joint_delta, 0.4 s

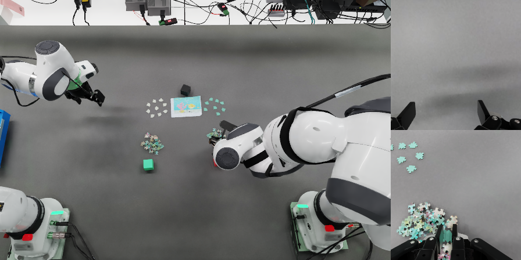R joints 96 22 -39 -147 -60 163 145, 291 -186 22, 47 -13 -87, -42 -90 -9, 17. L joints -2 10 -12 -142 5 152 -12, 459 396 83, 0 0 -100, -14 -99 0, 89. Camera -80 -29 1024, 40 -3 -92, -3 -100 2

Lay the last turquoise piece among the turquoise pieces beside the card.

R507454503488515462476499 L500500500500500500500499
